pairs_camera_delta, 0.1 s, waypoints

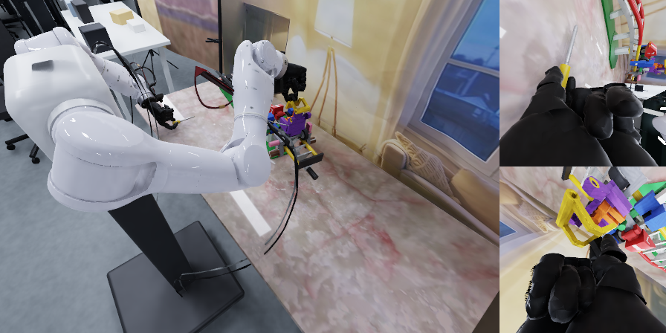R 147 -246 843, -3 58 82, -93 29 -24, 9, tips -8 -140 175, -8 -162 177, -18 -134 104, -4 -136 98, 14 -135 95. L -373 -217 1182, 36 39 85, 59 61 -53, 14, tips 16 142 191, 14 166 179, 1 131 108, 14 131 99, 30 132 94. Camera 773, 0 -66 -75

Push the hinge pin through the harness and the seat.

R: position x=+0 y=+0 z=+1 rotation rx=+0.3 ry=+0.3 rz=+0.8 grip=-9 thumb thumb_x=+0 thumb_y=+0 thumb_z=+0 index index_x=+0 index_y=+0 index_z=+0 little little_x=+0 little_y=+0 little_z=+0 | L: position x=-12 y=+0 z=-3 rotation rx=+0.3 ry=+0.5 rz=-0.2 grip=-13 thumb thumb_x=+0 thumb_y=+0 thumb_z=+0 index index_x=+0 index_y=+0 index_z=+0
